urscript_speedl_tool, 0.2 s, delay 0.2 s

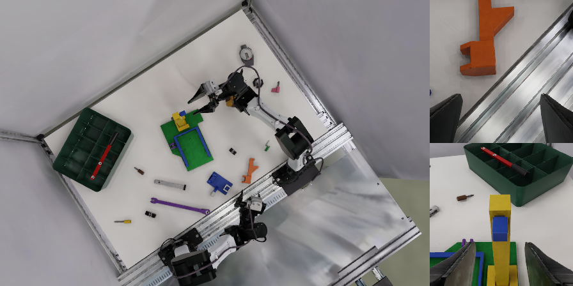R -83 1185 229, -91 0 -42, -42 2 91, 45. L 156 1365 -117, 22 41 89, 97 -2 -23, 67. Camera 1425, 0 100 8, 100 0 0

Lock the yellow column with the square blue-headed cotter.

speedl(in_tool([0.000, 0.000, 0.000, 0.00, 0.00, 0.00]), a=5) # right
rq_move(118) # right
speedl(in_tool([0.000, -0.002, 0.002, 0.00, 0.02, -0.02]), a=5) # left
rq_move(53) # left
